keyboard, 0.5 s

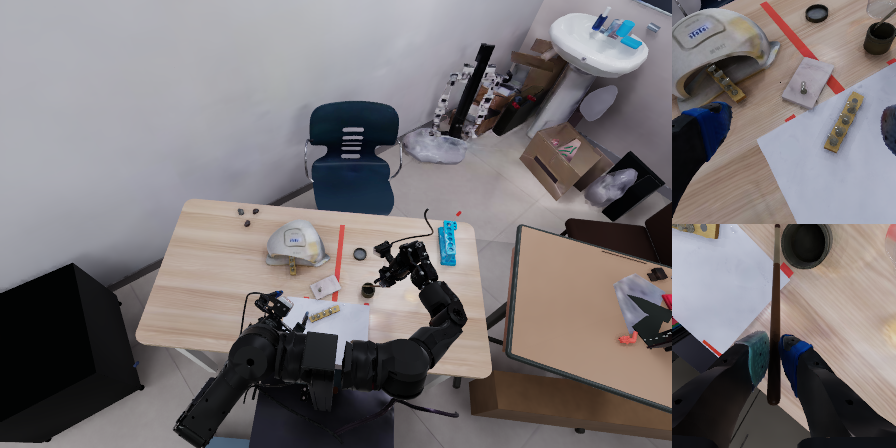R 184 1101 461, -31 94 -10, 78 32 54, 6. L -98 1059 378, 48 44 76, 80 13 -58, 94. Camera 1254, 2 85 53, 100 -3 0

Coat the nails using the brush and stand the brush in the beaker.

R> d9 f32 w3 k1 x6
